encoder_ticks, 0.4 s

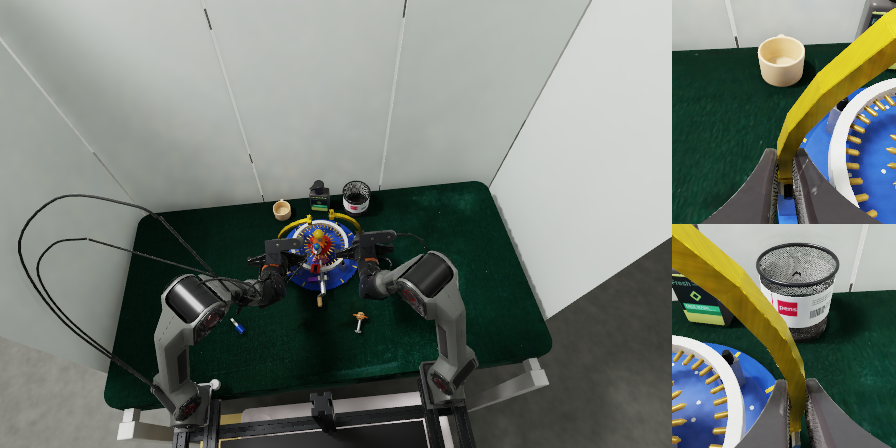R joints 38 114 -38 44 -51 -15, 404 -146 104, 91 3 -41, 3 -100 -1, 9. L joints -45 115 -47 -61 -44 29, 394 95 98, 86 1 -50, -1 -100 -2, 8. Camera -141 -42 1051, 53 -3 -85, -8 -100 -1
2480,3341,1618,2547,1468,1880,9,1535,3351,1513,1353,1552,2374,8

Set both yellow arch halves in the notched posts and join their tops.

2506,3357,1601,2597,1454,1806,0,1526,3356,1499,1315,1547,2427,0
